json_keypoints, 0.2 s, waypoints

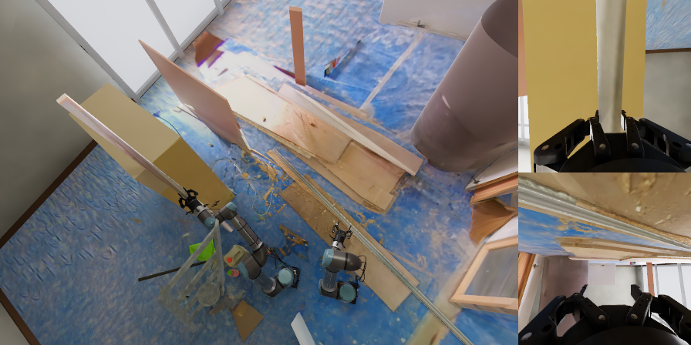R 496 -133 219, 97 -17 -15, 17 99 0, 88. L 343 939 870, 52 86 0, -86 52 0, 44. Camera -1 7 2595, 30 25 -92, 25 -95 -17
{"right": {"points": [379.6, -112.4, 237.4, 487.2, -185.9, 219.5, 505.7, -79.9, 219.1]}, "left": {"points": [281.5, 836.1, 869.6, 316.2, 955.3, 870.0, 370.6, 922.5, 869.9]}}

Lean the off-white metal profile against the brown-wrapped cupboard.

{"right": {"points": [379.7, -112.5, 237.1, 487.2, -186.1, 219.4, 505.8, -80.1, 219.0]}, "left": {"points": [278.5, 833.7, 867.1, 330.7, 942.3, 867.9, 350.2, 930.6, 867.9]}}
